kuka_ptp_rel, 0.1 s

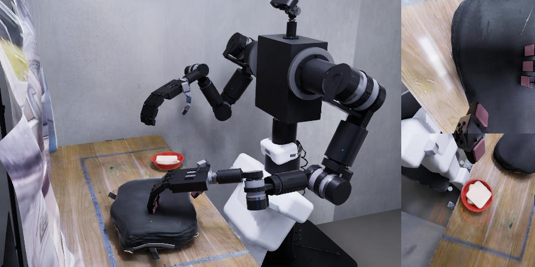R joints 119 -76 -80 -118 42 79 -10, 445 -293 262, 9 89 -44, 75 -35 -56, 117, tips -35 85 168, 64 208 225, 61 236 200, 62 255 169. L joints 62 86 79 68 -67 -45 -114, 579 273 107, -3 -92 -39, -85 -18 49, 106, tips -30 -93 163, 29 -207 206, 27 -230 178, 27 -249 147. Camera 1022 1682 915, -32 -88 -34, -94 34 0

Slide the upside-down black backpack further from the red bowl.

R: GRIP(116.4)
L: PTP_REL {A1 -0.53, A2 -0.40, A3 -0.19, A4 -0.81, A5 -0.47, A6 -0.22, A7 0.44}
L: GRIP(105.7)
